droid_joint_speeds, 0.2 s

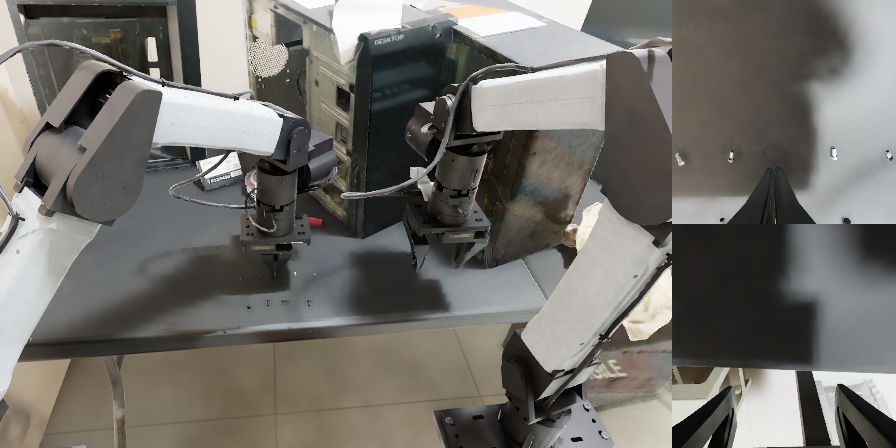R joints 13 85 58 -64 0 13, 232 -255 86, -2 0 -100, 1 -100 0, 60. L joints -48 134 110 -68 0 -49, 296 -16 22, -3 4 -100, 1 -100 -4, 2. Camera -259 -1 553, 77 -15 -62, -14 -99 7

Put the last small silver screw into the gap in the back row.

[0.00, 0.00, 0.00, 0.00, 0.00, -0.01, 0.39, 0.00, 0.00, 0.01, 0.00, 0.00, 0.00, 1.00]
